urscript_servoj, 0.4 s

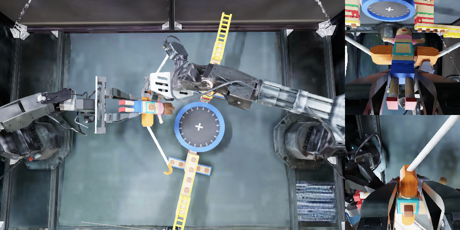R joints -21 9 2 24 38 54, 135 66 214, 0 70 -71, 4 -71 -70, 21. L joints 30 -27 54 -99 27 -69, 92 99 235, 0 -94 -35, 100 0 0, 30. Camera 0 -7 853, 11 1 -99, 0 -100 -1
servoj([-0.3642, 0.1508, 0.0297, 0.4114, 0.6578, 0.9507]) # right
rq_move(169) # right
servoj([0.5226, -0.4654, 0.9470, -1.7207, 0.4654, -1.2119]) # left
rq_move(132) # left

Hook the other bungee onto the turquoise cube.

servoj([-0.3486, 0.1524, 0.0221, 0.4196, 0.6394, 0.9464]) # right
rq_move(255) # right
servoj([0.5226, -0.4616, 0.9469, -1.7182, 0.4645, -1.2119]) # left
rq_move(255) # left
